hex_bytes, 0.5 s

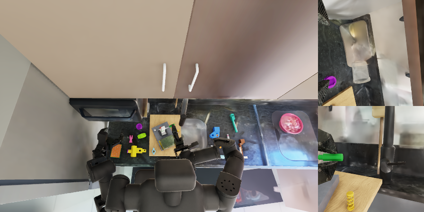R 115 1240 352, -25 26 93, 10 97 -24, 15. L -278 1121 304, 20 56 80, 97 2 -25, 95. Camera 1347, 1 92 39, 100 -1 0

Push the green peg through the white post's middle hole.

7998067EC8007F87FAFFF800800800800800800000
